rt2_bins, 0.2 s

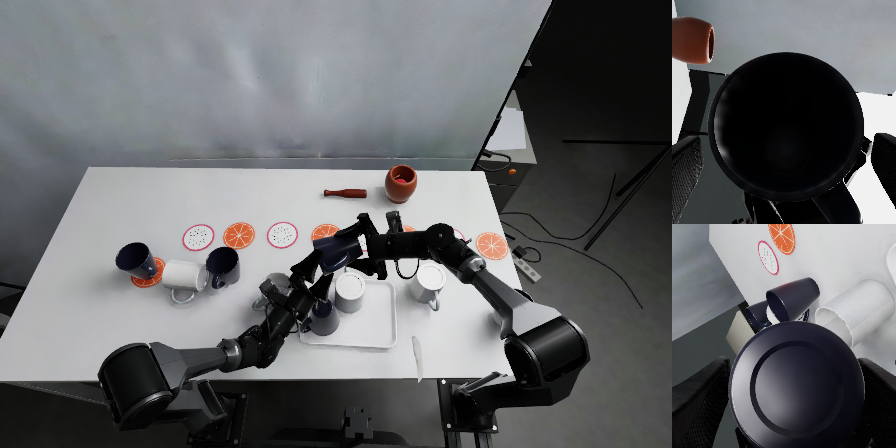R 306 -16 237, 27 83 -50, -54 -30 -79, 72. L 267 42 227, 84 -53 12, 0 21 98, 99. Camera -94 26 952, 55 -2 -84, -4 -100 0

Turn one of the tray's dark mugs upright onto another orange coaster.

0 128 128 128 128 128 128 175 140 120 130 128 128 128 0
